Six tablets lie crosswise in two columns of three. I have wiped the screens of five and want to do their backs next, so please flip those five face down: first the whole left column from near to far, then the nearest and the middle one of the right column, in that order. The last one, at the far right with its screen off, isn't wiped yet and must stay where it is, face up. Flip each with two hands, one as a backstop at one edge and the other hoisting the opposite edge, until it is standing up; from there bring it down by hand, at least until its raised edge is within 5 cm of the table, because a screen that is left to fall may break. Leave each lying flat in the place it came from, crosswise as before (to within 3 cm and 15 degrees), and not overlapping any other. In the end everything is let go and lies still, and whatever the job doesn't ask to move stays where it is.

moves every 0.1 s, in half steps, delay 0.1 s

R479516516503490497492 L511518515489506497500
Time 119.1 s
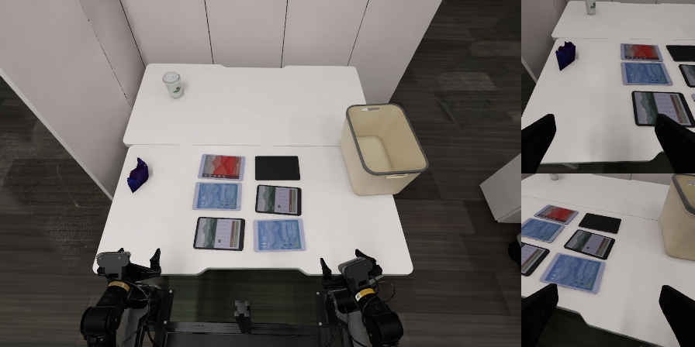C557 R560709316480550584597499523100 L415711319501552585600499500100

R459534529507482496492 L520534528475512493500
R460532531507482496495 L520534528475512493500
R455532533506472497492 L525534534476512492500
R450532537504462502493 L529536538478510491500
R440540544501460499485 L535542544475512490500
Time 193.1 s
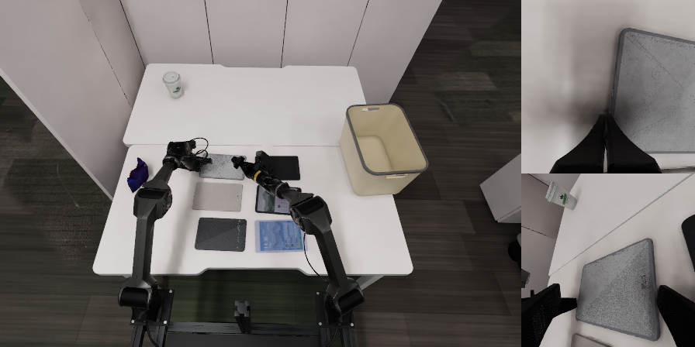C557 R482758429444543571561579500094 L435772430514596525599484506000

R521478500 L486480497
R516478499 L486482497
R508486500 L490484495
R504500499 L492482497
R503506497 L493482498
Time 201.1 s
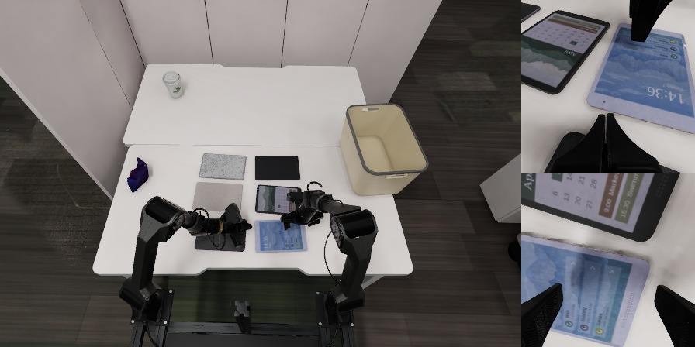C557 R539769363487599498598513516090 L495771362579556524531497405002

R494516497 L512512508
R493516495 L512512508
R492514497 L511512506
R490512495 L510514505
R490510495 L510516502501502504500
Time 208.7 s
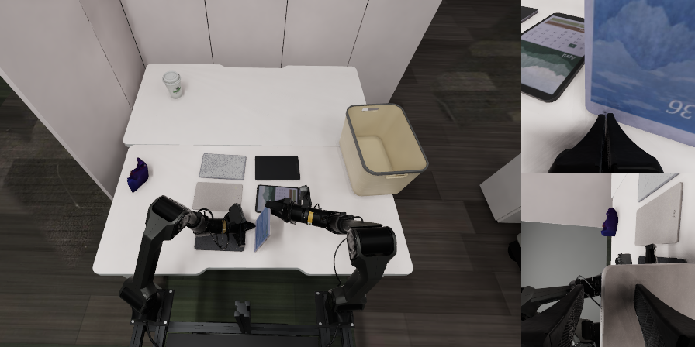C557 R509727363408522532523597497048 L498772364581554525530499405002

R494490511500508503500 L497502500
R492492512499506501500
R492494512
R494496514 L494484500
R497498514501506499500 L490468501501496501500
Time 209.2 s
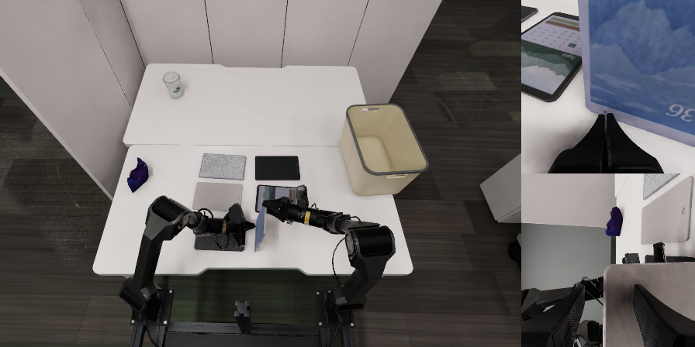C557 R506725363407520532520598496046 L498772364580555525530499405002

R497500514503508497500 L485444495496488498505
R497500514502508496500 L485424492490478495505
R499502514502506496500 L492408488485470489507
R502504514502506496500 L502396487482464486507
R504502513502506496500 L507394478481462485516
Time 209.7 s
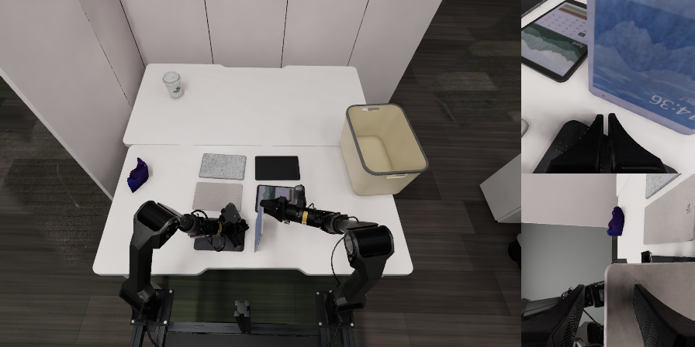C557 R504725363407519532519598496046 L491766360572563529542494409007

R505502514502506496500 L509394468481460485514
R505502514502506496500 L511416476488472487507
R505502514502506496500 L513418472488472487517
R505502512500506497500 L513414467485470487516
R504500507 L514422471487474485508
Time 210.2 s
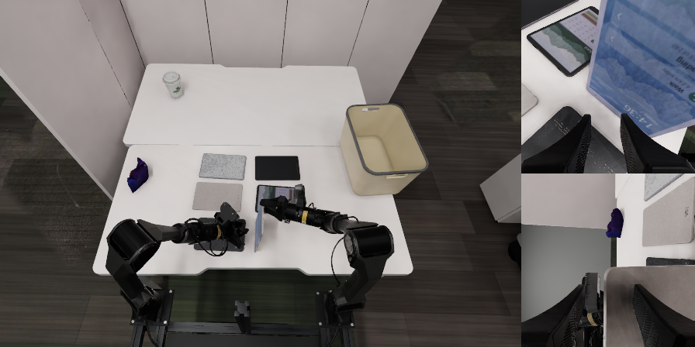C557 R504725364408520534520598496046 L489753353563568538562485423033

R503500503 L513418467487472485518
L513412461485468487518
L514422468488474487509
L516418470487470485516
L521406470488466484516
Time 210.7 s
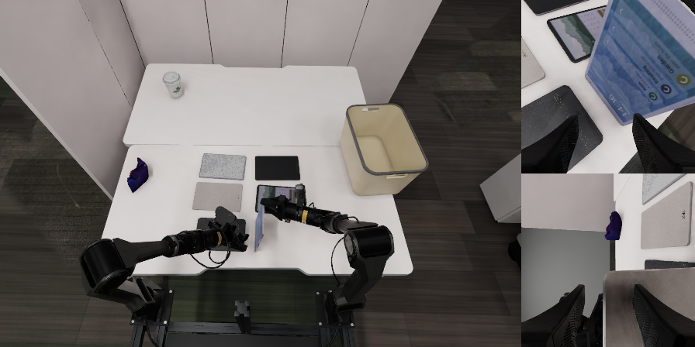C557 R505725365409521535521598495046 L486743345553573543577479440058

L524398473487458482518
L522398480488454484511
L527408491488456484511
L534414496485458484506
L547424501484460482507
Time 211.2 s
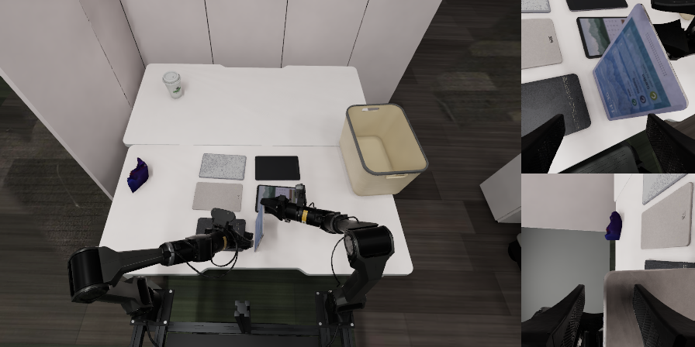C557 R505725365409521535521598496046 L486730341538577550592475469083

L554436500485466484505
L552452498487474485500
L551460499489482485500
L550466501492488485500
L548468499494492487500
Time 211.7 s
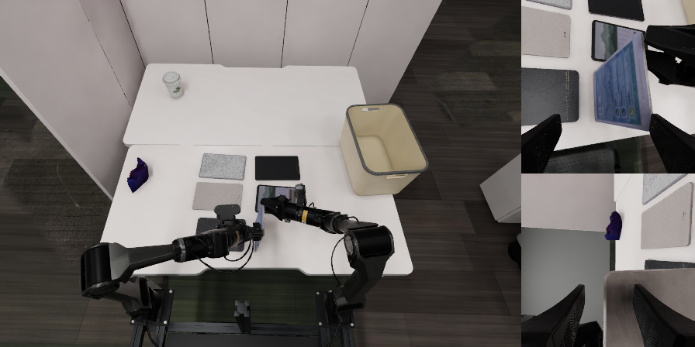C557 R505725365409521535521598496046 L491723341527582551596472493088

L545470499495492486500
L545470499495492486500
L547470501495492486500
L544470501496496484500
L537470499499498484500
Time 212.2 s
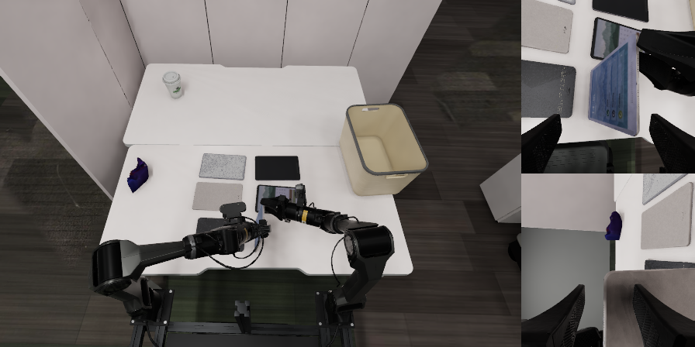C557 R505725365409521535521598496046 L495722342523584549596472502088

L531472499501502486500
L531474499501502486500
L531474499502504485500
L530474500502504485500
L526478498502504487500
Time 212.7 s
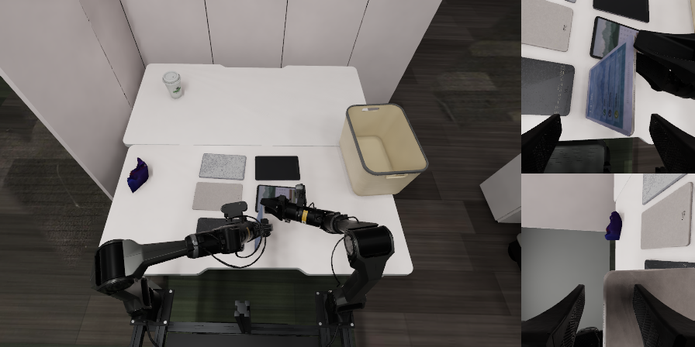C557 R505725365409521535521598495046 L496722342523584549596471504088

L521482500502504490500
L514488501502502493500
L506494500
hold
hold
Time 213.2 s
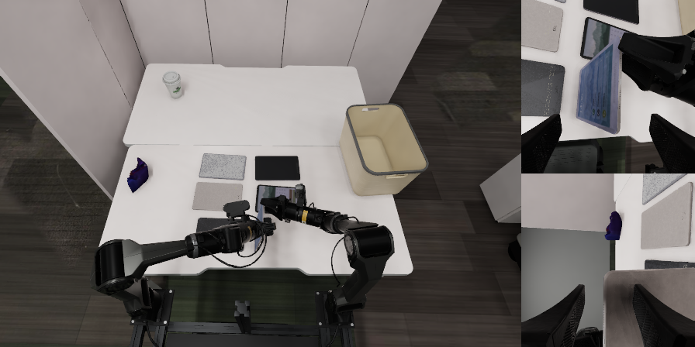C557 R505725365409521535521598495046 L499719342528582549594467502088

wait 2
L508524515500504500500
L517548530500506500500
L516550529499506501500
L509558530500506506493
L506554527500506506493
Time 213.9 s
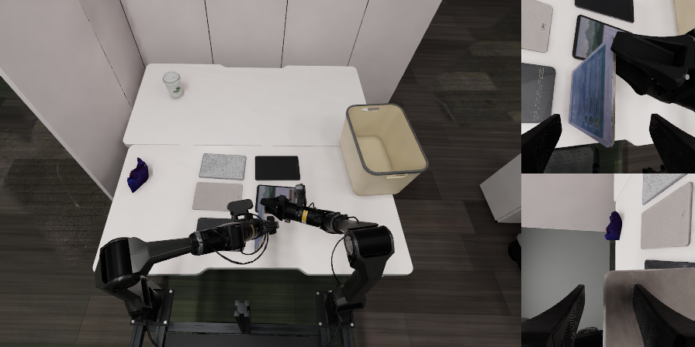C557 R505725365409521535521598495046 L503723345531582548593464500087

L502544520500506506483
L498532513500504506486
L494522508500502506473
L493518507500502506479
L493518507500500506468
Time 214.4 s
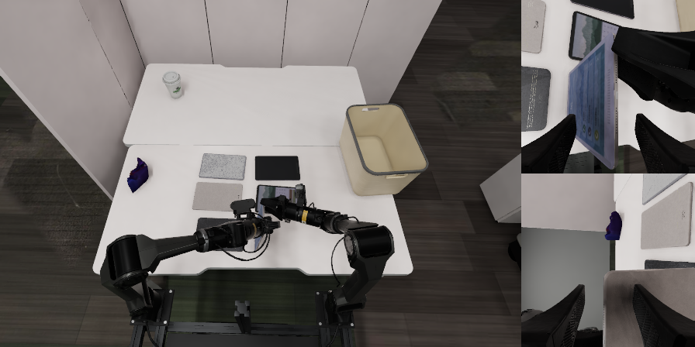C557 R505725365409521535521598495046 L504728347533582548593464498054

L494518505500500506477
R506500500503502497500 L493516504500500506468
R510500499506506497500 L493512504500500506478
R538502497512514489483 L491510505500500503485
R562504497519524482483 L493508504499500501487
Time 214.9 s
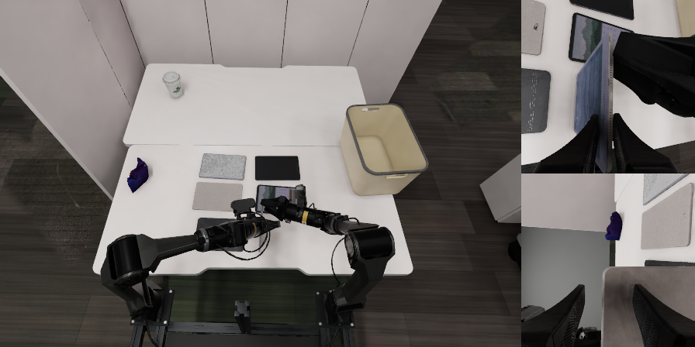C557 R506725364409521536521598497042 L504728348532582548594465498010

R582508498521530475480 L499500501499500493495
R588512498523534471488 L496496504500500492495
R588514498520536471487 L500492506499500484495
R585514498517536468492 L501492507498502480495
R574522498511534465494 L501496507497502476495
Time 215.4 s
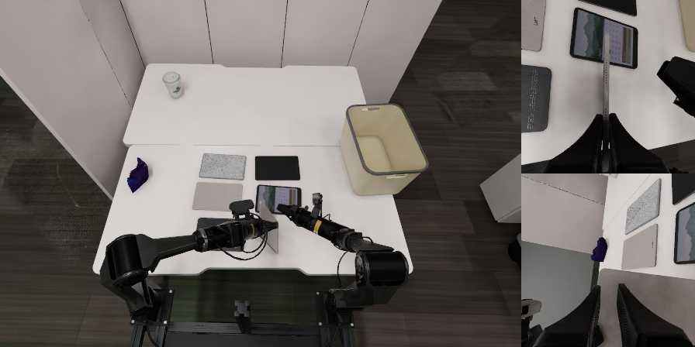C557 R521725362422527557536593506014 L503731347534582546593462498007

R564530496506532462500 L503498506495502474495
R554540494500530459500 L504498504495504477495
R546544491498526456500 L506500503497504481495
R540548488492522453500 L504500504497504481495
R540550488488520451500 L503502503498504483495
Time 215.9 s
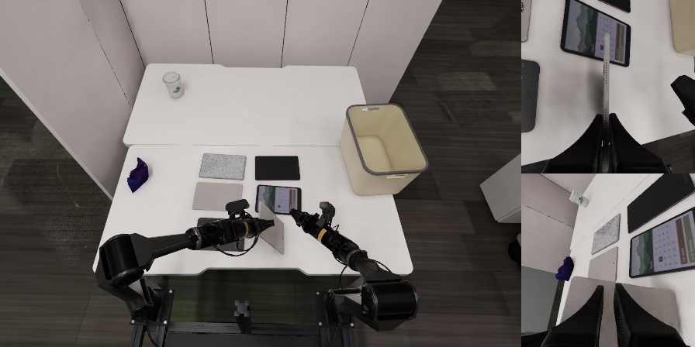C557 R532730360444541572560580501009 L504733348545579542587450499007

R539550486482518454500 L501502504498502483495
R537552485476516456500 L503502503498502486495
R536552486475508458500 L501504504498500486495
R535548487478498458500 L500506503501500486495
R535550485478492458500 L500508503501500486495
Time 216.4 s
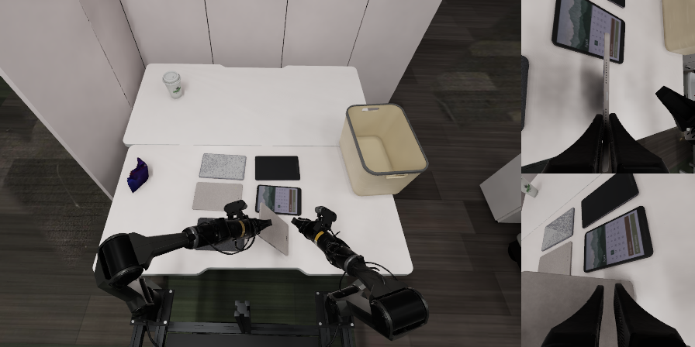C557 R539740357467564569581557485009 L504734348553575540582443500007

R535556482475488458500 L500510503502498485495
R535562479474484456500 L500512506502498485495
R535564479474480456500 L500514506501498483495
R535564482469484463500 L501518504502498482495
R535562485463490469500 L503524506502498479495
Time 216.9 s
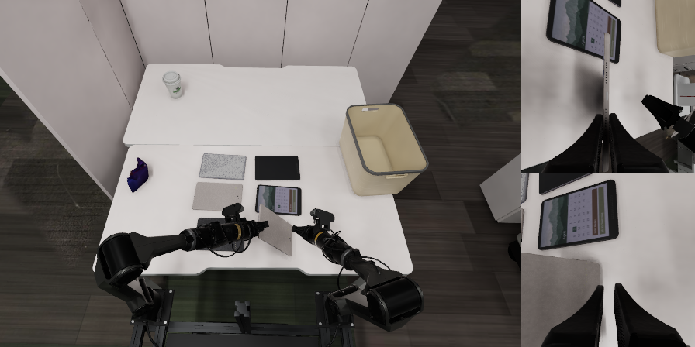C557 R546752352482581555594531486009 L504737347559570540576435501007

R533566486456492475490 L503536506502496476495
R533570483453494481490 L500548506504494472495
R519566488454490488500 L500554506506492471495
R505560493455486492500 L494560505507490472495
R490548498456480499500 L493548504505490479507
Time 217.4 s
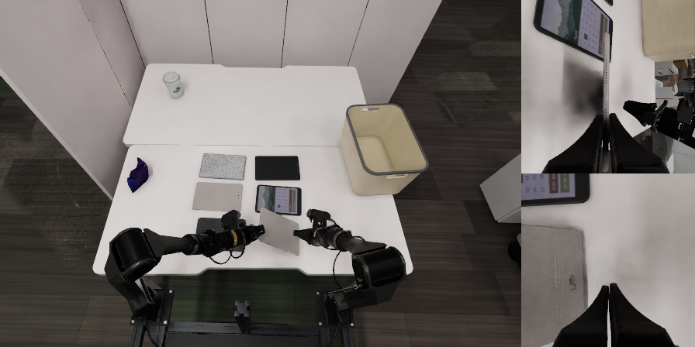C557 R551765349491595529598513488000 L506744347571556543562421501007

R482540498456478505500 L489536502503492486500
R482532495467482508500 L492526500502494493515
R486526494477488510500 L494522497500498494514
R492518494488494508500 L503518500502498493528
R496512496493498507500 L510514505502498490521
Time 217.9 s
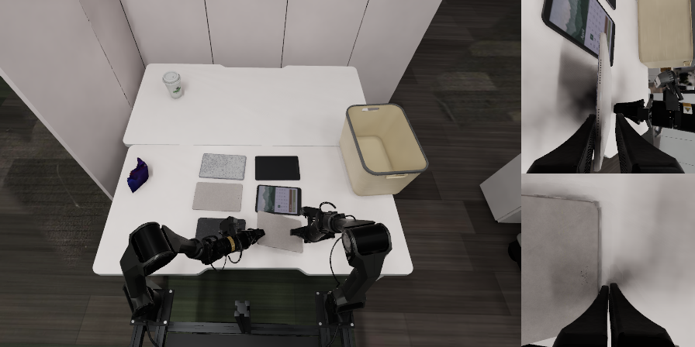C557 R548771349486599507599515497000 L505751348573549547554416502025

R499508499496500504500 L513514505503500492529
R501506499 L511516503502500493520
R500506497 L514518503503500503530
R502506496 L517520504504500510521
R502506496 L517520504503500519525
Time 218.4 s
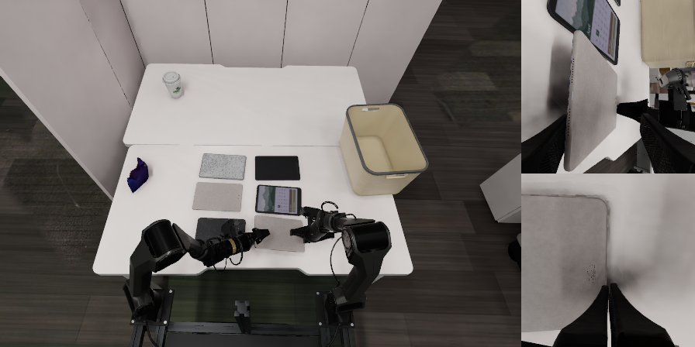C557 R547772350483598506599517498000 L507755348574549547554416503074

R502506496 L514526503503502524516
R502506496 L504518502503502519509
R502504496 L493512504504500513500
R500504494 L473504503503500506500
R500504494 L460502504
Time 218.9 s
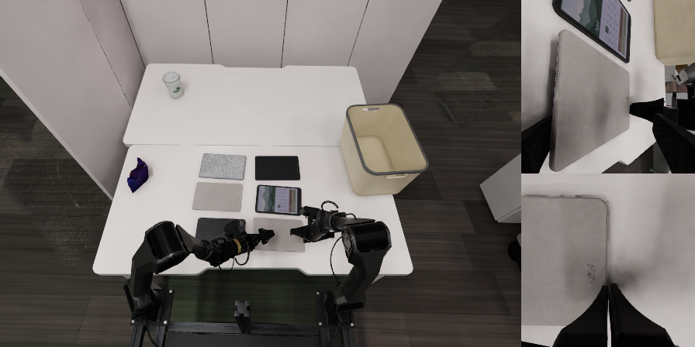C557 R547772350483598506598517498000 L508759348568556547562422502095

R502504496 L463500501
R503502494 L466496504
R503502494 L471490504
R503500494 L469496501
R504500496 L473500500
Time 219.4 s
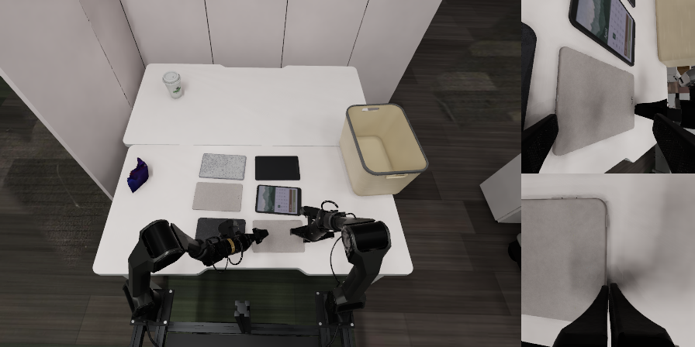C557 R547772350483598506598517498000 L502759348568556547563422502095

R510490496 L476488500
R513482496499502501500 L476476500
R511482498 L480480499
R506482503 L482496498
R503486506504496502500 L485508495
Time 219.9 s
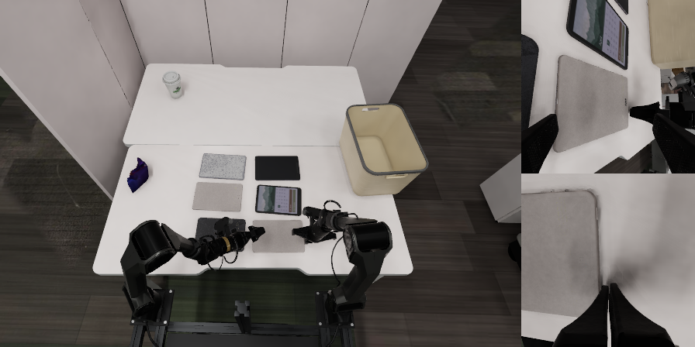C557 R549772349482598503598518495000 L499755349569554548561421501095

R501486507506496500500 L486512497500500506500
R500486508506496500500 L486510497
R498486507506498500500 L487510498
R498490507 L490508498
R498494504 L494504500
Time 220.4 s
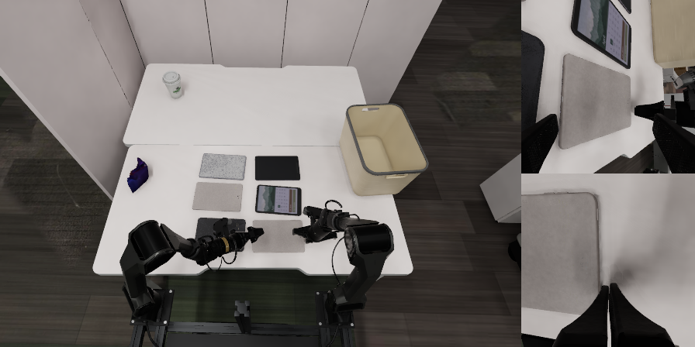C557 R549770349482598504598518496000 L498755348569555548562422501095

R500498503
hold
hold
hold
R495476515501498501514 L499494517508510500495
R493454528500496503508 L499488531518520502495
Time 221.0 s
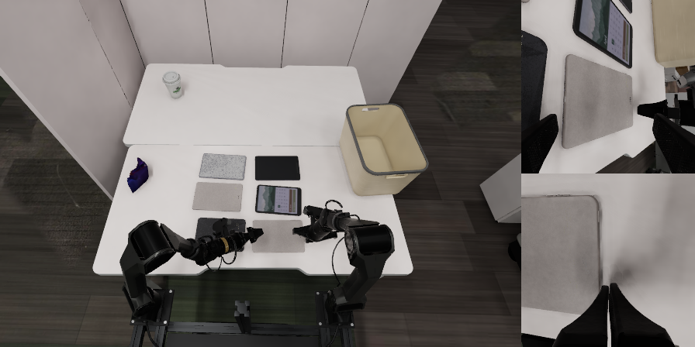C557 R549770349482598505598518497001 L497756348568556548563422500094

R491444541500496503509 L502486544528528504489
R491448543 L509482549534532502491
R491466546499500501513 L513486559535530503485
R489480550496500501510 L513490564535530503489
R486494559494498500519 L512496573535530506479
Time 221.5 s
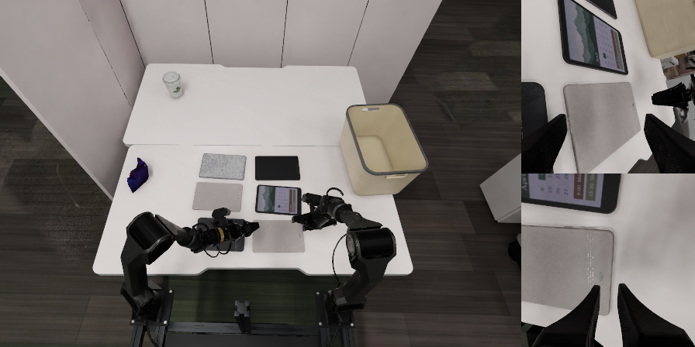C557 R547760359480598505598520501019 L495755358573551545565427477075

R484502563493498498515 L511498577535530506484
R483504567494498497523 L510502583534530507475
R483504570496498498517 L509506587534528507482
R487506548496500498509 L509504560524520505491
R487508548496500498516 L507506558525520507483
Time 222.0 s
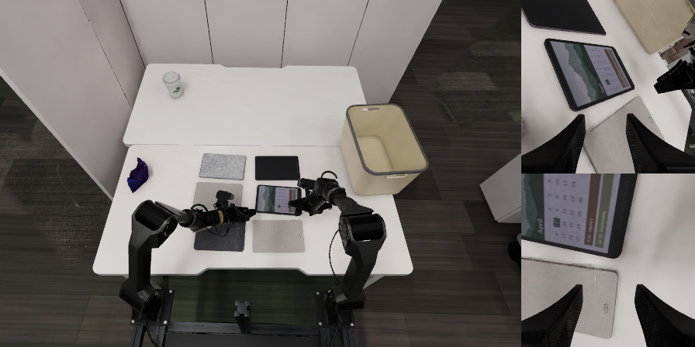C557 R544759373481598504598519504051 L495756374578547541562439450041

R483508553496500498515 L507508567528522507483
R487508542496500498508 L509508554521520505492
R487506545496500498514 L504512558524522508486
R485506552496500498513 L504514564526524511486
R483506559496500498513 L505518571532528514489
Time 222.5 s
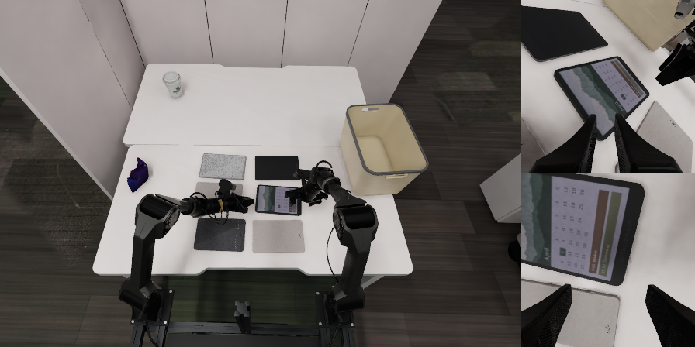C557 R542759383482598503598518505075 L495758386581545538557452434015

R483506559497500497508 L502522571533528516495
R485510549497500497505 L502526561532530520500
R487512539496500496500 L501528551530530521500
R491512522 L503522533520522516500
R494518517 L502522526516518515500
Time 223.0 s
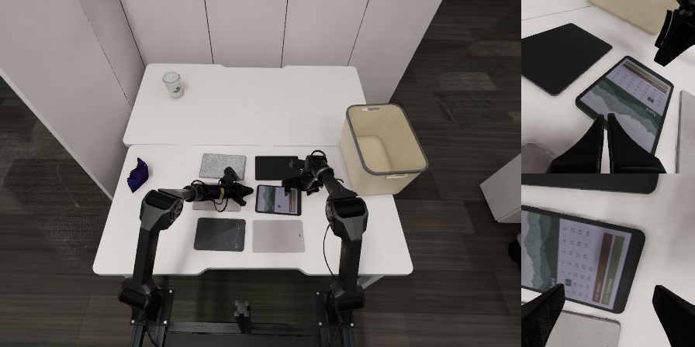C557 R540760395484599502598516506086 L496762399583546531546475415004

R494522514 L502524523515516516500
R492524515497502497500 L502524523515514516500
R494520511 L501520518511510512500
R494518508 L501518516508508509500
R495518507 L499518514509508510500
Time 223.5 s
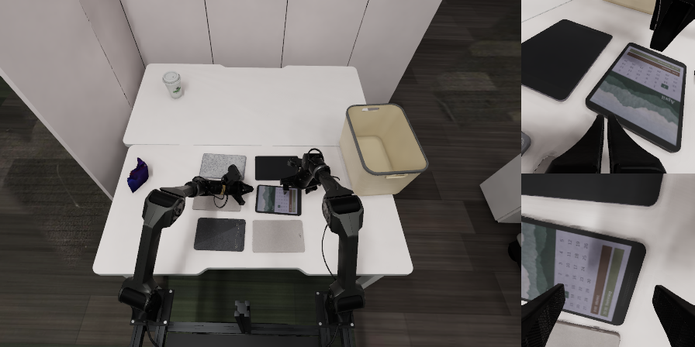C557 R539762398485599501599515507086 L496765402581551527538488408004

R494520508 L501518516512508510500
R494522508497502497500 L501520516512508510500
R494522508 L501518516512508510500
R496518504 L502514511507504507500
R496512501 L502508509504502504500
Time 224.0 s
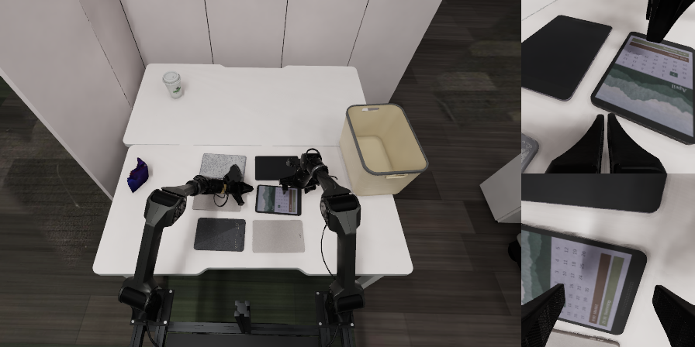C557 R539765399486599501599514507086 L495768404580555526533497406004

R497508500 L503506506
R496506501 L503504506
R496506498 L503504506
R496506498 L503504506
R496506498 L503504506
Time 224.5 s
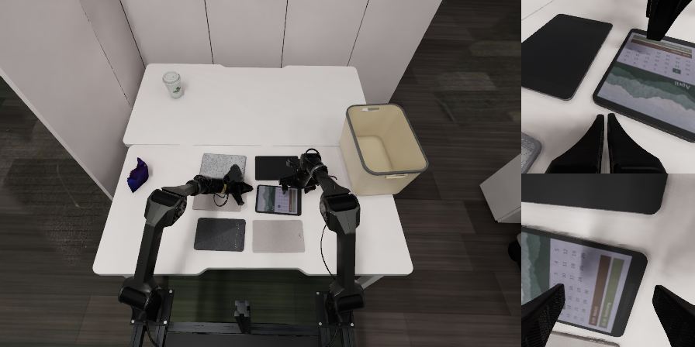C557 R539766400487599500599513506086 L495769405579555526532499405004

R499506499 L503502503
hold
hold
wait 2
R501512507 L508498500
R502524511 L517496504
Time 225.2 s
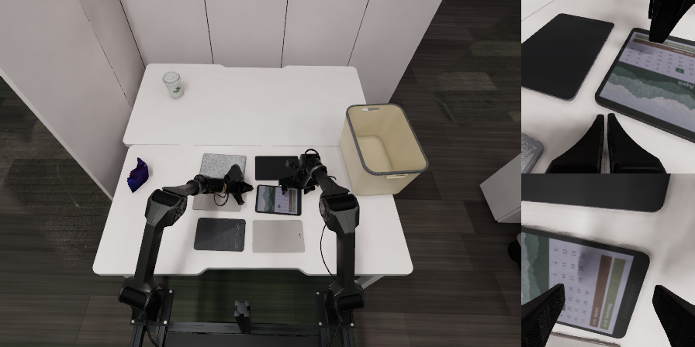C557 R538767399487599500599513506086 L495769406579555527532499405004

R504526510 L515504502
R504524504 L514514498
R503518506 L510520496
R501516507 L507522496
R500516506 L509516498
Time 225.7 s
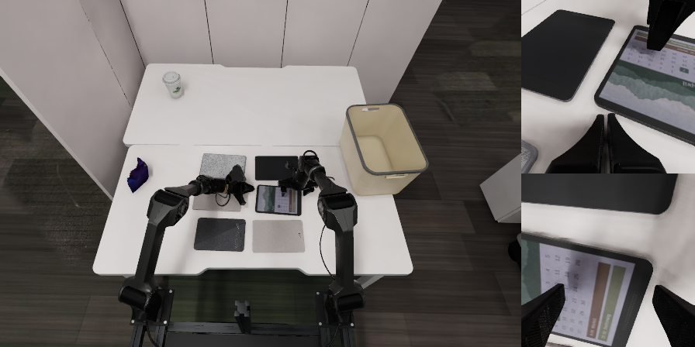C557 R538771400487599499599513505086 L497772406578556526533498406004

R498518504 L510512499500502500500
R493514501 L513510499
R489512502 L513512496
R476514503501498501500 L516520488
R463514504 L518526484497502503500
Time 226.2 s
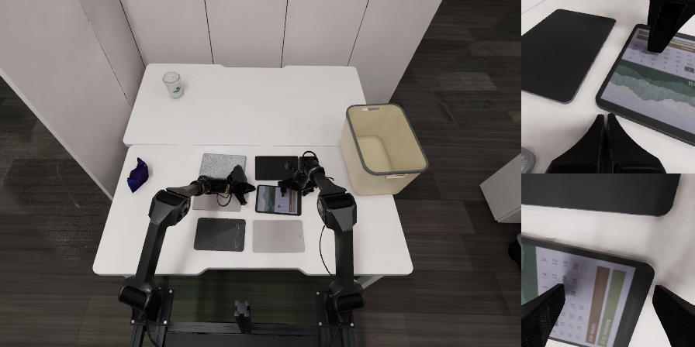C557 R538772400487599499599513505086 L498773407579555527532499405004

R446516503504496507500 L530532467494506503500
R432518500504496510500 L542536451491512502500
R419512498506492513500 L555538433490516501500
R407504499509490516500 L569540418489522499500
R408484503515490513500 L567540419489522499500
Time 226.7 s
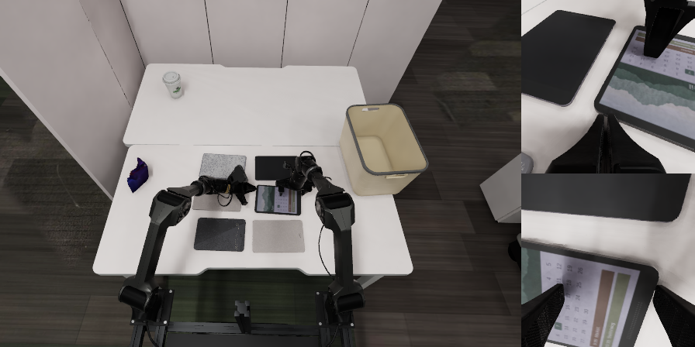C557 R536772401488599500599512505088 L498773407579555527532499405004

R409464507522490512500 L566540421489520499500
R412456507531488510500 L564540422490520501500
R412446507539486510500 L564540422490520501500
R413440509548484511500 L566540421489520499500
R415438510556484511500 L564540422489520499500
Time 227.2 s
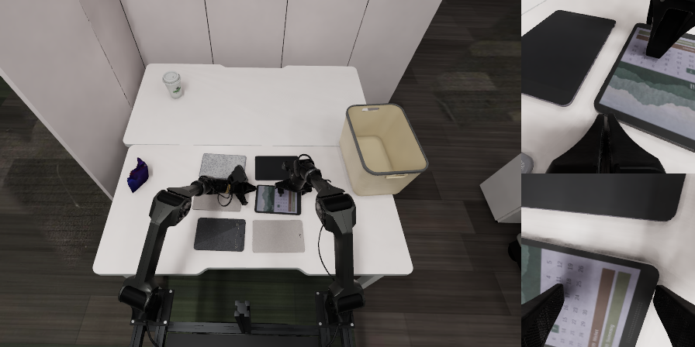C557 R536771401491599509599508508088 L498773407579555527533499405003

R414442513562480511504 L564540422490520501500
R417444516563478513500 L566540421490522501500
R423446514562476517500 L566540421490522501500
R427448512561474520500 L563540421490522501500
R430454507557472515500 L563540421489522499500
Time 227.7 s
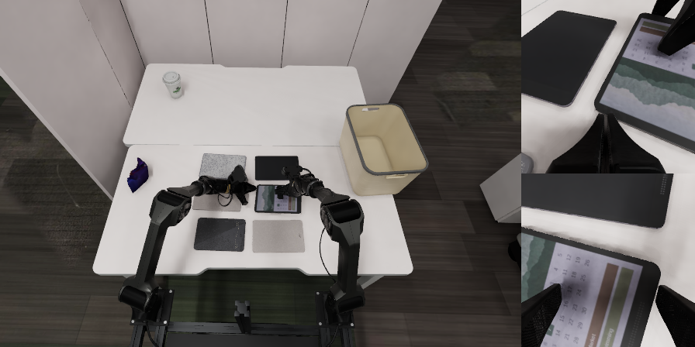C557 R536767399489593536599505516093 L499773407579555527533499406003

R436462504553472511500 L563540421489522499500
R432466503532482514500 L563540421490522501500
R431468501513490518500 L563540421490520501500
R429464505500498527492 L562540422489520502500
R429460508498504534492 L560542423489520502500
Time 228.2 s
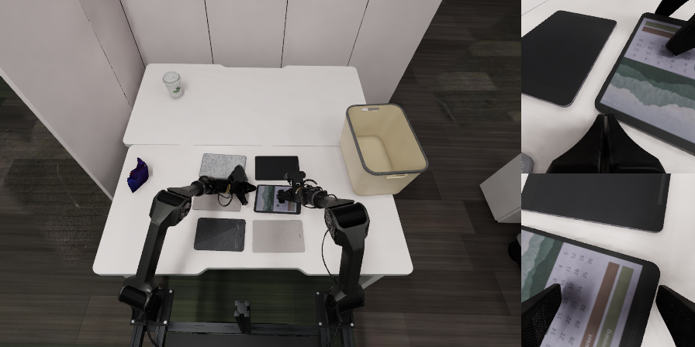C557 R536767398482585549598511517092 L499773407579555527533499406003

R427456512497508538487 L559542425489520502500
R427458510495508539490 L557542423489520502500
R429462502490502542490 L556544425489520502500
R429466494484498547494 L551546426490520504500
R435472489482492552494 L547544433490518504500
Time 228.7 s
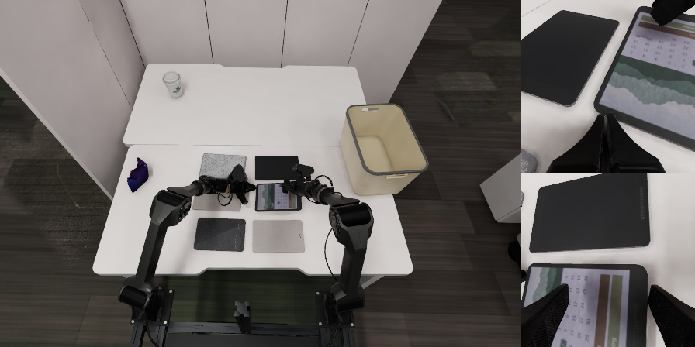C557 R537762404474581553595531499077 L498773408579555528534499406003

R443476485479490554495 L542544437491516502500
R451480485479488551495 L535542444491514502500
R457482485481488547500 L531540448493514504500
R458484484484486539500 L526540452493512504500
R462484486489486532500 L525538456493512504500
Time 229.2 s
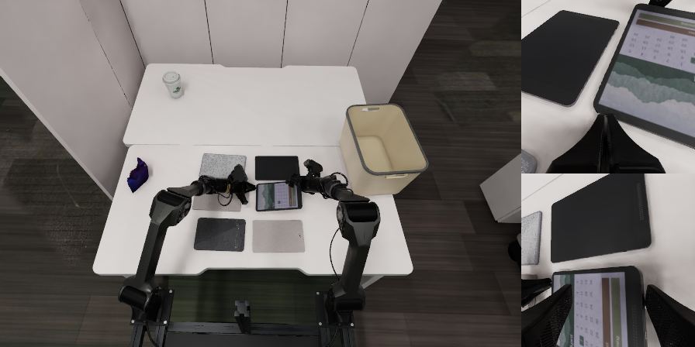C557 R539760406456577547584553491071 L498773408579555528534499406003

R465484486492486527500 L522538458493510504500
R469484487492488524500 L519536461493510504500
R474486489493490522500 L516536464493508504500
R478486491493490522500 L513536467493508504500
R482486492493492520500 L510534469494506505500
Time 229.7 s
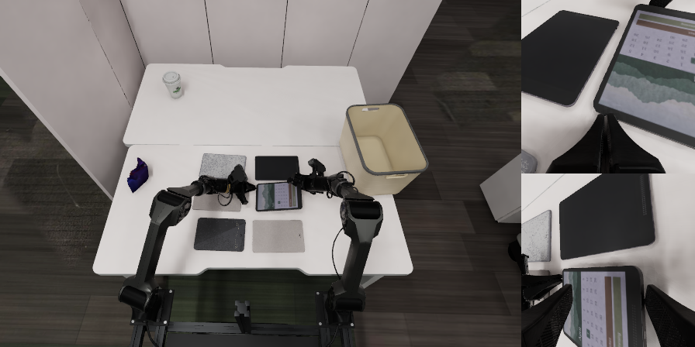C557 R539759406447573542578562491071 L498773408579555528534499406003

R480486493496492517500 L510534469493506504500
R479486492498494513500 L510534469493506504500
R478486493498494510500 L511534468493506504500
R479486495500496508500 L511534468494506505500
R479486495500496508500 L511534468494506505500
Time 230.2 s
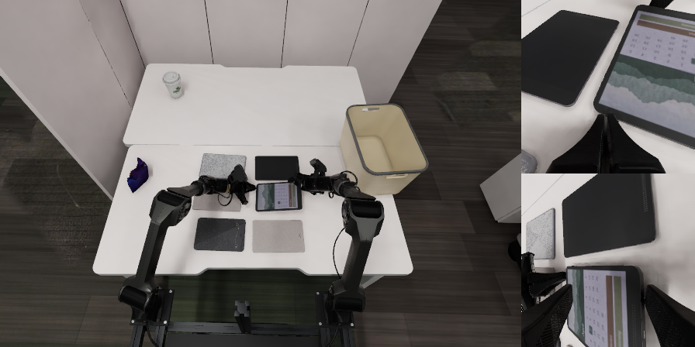C557 R539759406443572540575565490071 L498773408579555528534499406003

R479486495500496508500 L510534469493506504500
R479488495500496508500 L510534469493506504500
R479488495500496506500 L511534468494506505500
R482490495501494504500 L511534468493508504500
R482492495501494504500 L511534468493508504500
R483492494 L511534468493506504500
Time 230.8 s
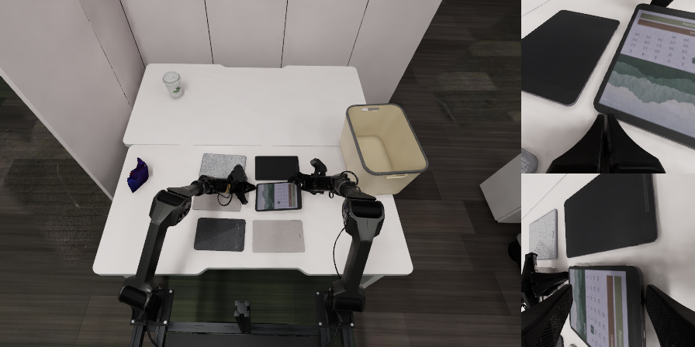C557 R539759406442571540574567490071 L498773408579555528534499406003

R485494495 L513534467496508504500
R485494495 L514534468496508504500
R485494495 L514534468493508504500
R487486495500498506500 L511528471494506503500
R490476498501498510500 L510522475494504503500
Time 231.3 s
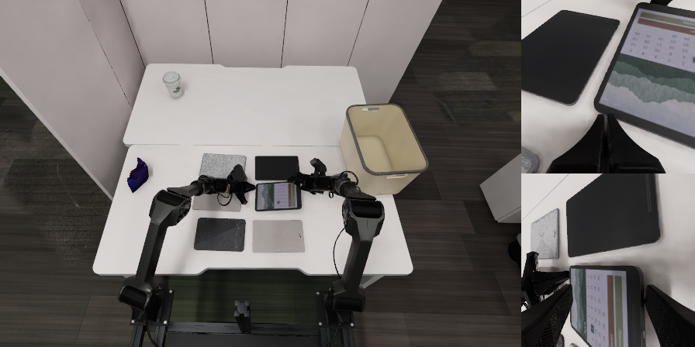C557 R539758406441570540573567491071 L498773408578555528534500406003

R487464498499496514495 L508520476494504503500
R485456498501496518495 L508516479496504501500
R475444499499496523494 L509516478496504501500
R468440497499496525500 L511514476496506501500
R459432497497496530494 L512512475496506501500
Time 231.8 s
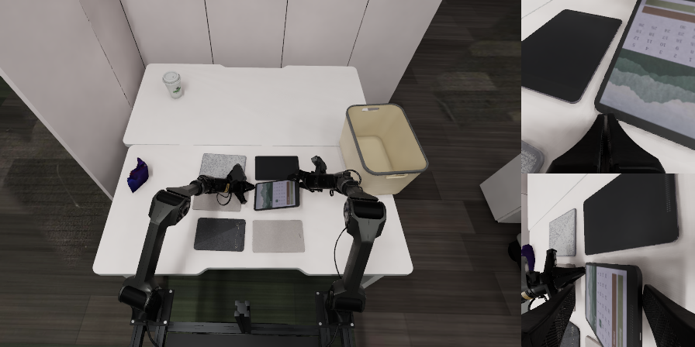C557 R536752405433563538566575493064 L497773409578555529535500406003

R455430498499496531500 L514510477496506501500
R453432502500498530494 L514510477496506501500
R456436505502498528500 L514508477496506501500
R456440511500500527494 L514508477497506500500
R454444512499500525500 L512508478499506501500
